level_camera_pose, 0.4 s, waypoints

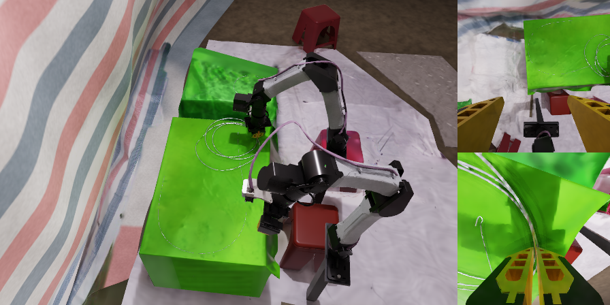R 118 1184 993, 0 100 -1, 98 0 20, 4. L 94 890 478, -44 89 9, 15 -3 99, 94. Camera 1192, 0 80 61, 100 0 0
R529796498500600499598500520004 L523722370456589509515497599094

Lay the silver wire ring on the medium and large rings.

R530797498501600499598499520000
